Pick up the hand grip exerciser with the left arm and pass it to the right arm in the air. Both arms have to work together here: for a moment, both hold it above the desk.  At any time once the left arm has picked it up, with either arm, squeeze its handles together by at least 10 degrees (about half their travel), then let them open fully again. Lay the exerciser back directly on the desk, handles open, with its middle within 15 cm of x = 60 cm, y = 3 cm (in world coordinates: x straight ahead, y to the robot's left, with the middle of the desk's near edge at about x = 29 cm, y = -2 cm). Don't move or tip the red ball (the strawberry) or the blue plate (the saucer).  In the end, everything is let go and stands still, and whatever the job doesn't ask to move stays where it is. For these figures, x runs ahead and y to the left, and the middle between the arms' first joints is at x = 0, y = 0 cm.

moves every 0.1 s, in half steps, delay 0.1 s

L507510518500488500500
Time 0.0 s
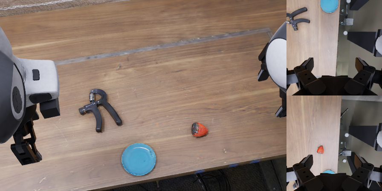C557 R566644345500600500523500403085e591559229 L444645320502600499524499403085e468558205

L515520536500474500500
L528542565500456500500
L535552582500442502500
L537558591500438502500
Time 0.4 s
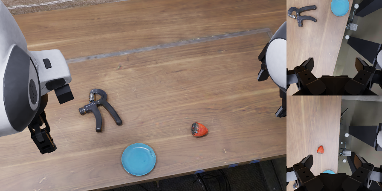C557 R566644345500600500523500403085e591559229 L448650328503600500548499412085e468555214

L538558589500438502500
L534558586500438500500
L535562584500438500500
L535564584500438500500
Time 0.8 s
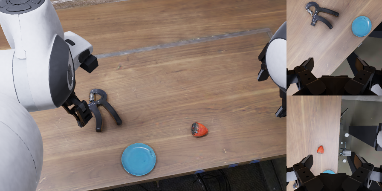C557 R566644345500600500523500403085e591559229 L455663345502600501582499443085e466551237

L533568582500438502500
L530572577498438502500
L528576575498438502500
L525582568500438502500
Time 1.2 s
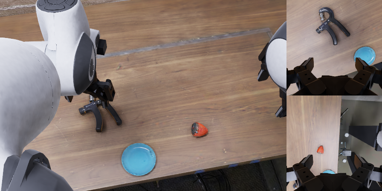C557 R566644345500600500523500403085e591559229 L462677361501600500599499487085e461553259

L524586564500438502500
L521592549500440502500
L514594542500442502500
L506574524500456502500
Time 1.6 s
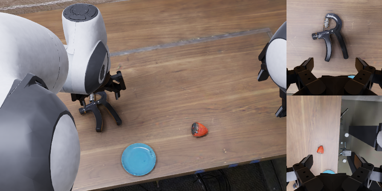C557 R566644345500600500523500403085e591559229 L467695372501600500595499532085e456561279

L502552513500472502500
L499518504500486502500
L500504502
hold
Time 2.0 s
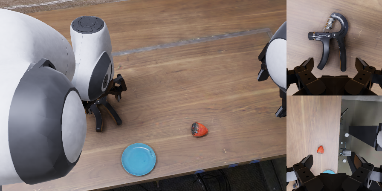C557 R566644345500600500523500403085e591559229 L468704374500600499587500549085e456566287

hold
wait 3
L494514509
L489530516
L488550520
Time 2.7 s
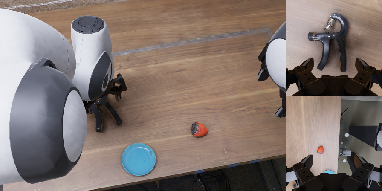C557 R566644345500600500523500403085e591559229 L467706375500600499587501549085e456567288

L491556517
L496546509
L499536506
L500524502
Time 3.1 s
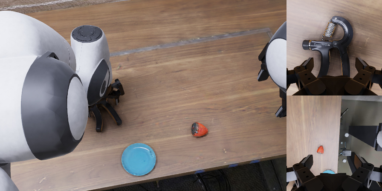C557 R566644345500600500523500403085e591559229 L465716377500600499587501549085e455573295

L500520502
L500510502502500498472
L500504502502500498472
L502502500500500500475
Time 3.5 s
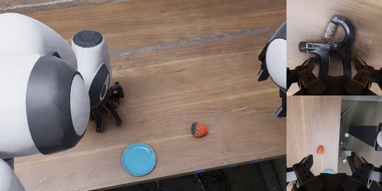C557 R566644345500600500523500403085e591559229 L465719378500600500587500549077e455574297

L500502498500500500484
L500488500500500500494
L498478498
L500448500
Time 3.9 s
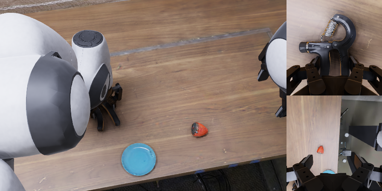C557 R566644345500600500523500403085e591559229 L465718378500600500587500549057e455574296

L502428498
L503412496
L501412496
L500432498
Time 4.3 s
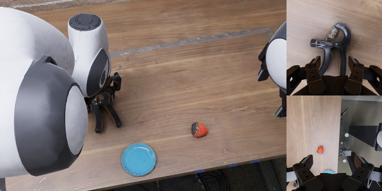C557 R566644345500600500523500403085e591559229 L465703378499600500587500549058e456567288

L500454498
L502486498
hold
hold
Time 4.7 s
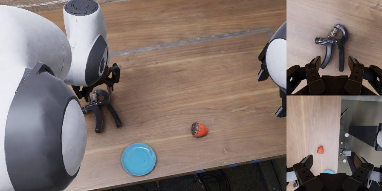C557 R566644345500600500523500403085e591559229 L465695378499600500587500549058e457563283

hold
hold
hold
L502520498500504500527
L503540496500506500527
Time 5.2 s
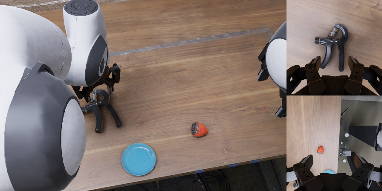C557 R566644345500600500523500403085e591559229 L465695378500600500588500548059e457564284

L505564495500510500525
L505570497500512500516
L502564500502508500507
L500556502
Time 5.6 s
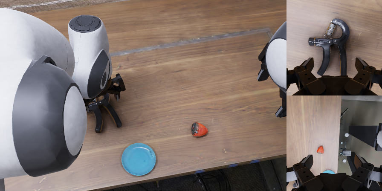C557 R566644345500600500523500403085e591559229 L467708376501600499591500542085e456568290

L498546502
L500538502
L499526504
L500520502
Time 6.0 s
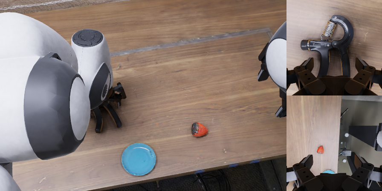C557 R566644345500600500523500403085e591559229 L467717376501600500591499542085e455573295

L498510502500500502471
L500504502500500502471
L500500502500500502474
L498500500500500502483
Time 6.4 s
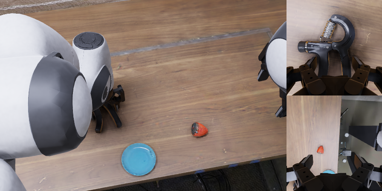C557 R566644345500600500523500403085e591559229 L467719377500600500591500542068e456574296

L498488500500500502492
L498476498
L498448500
L500426500
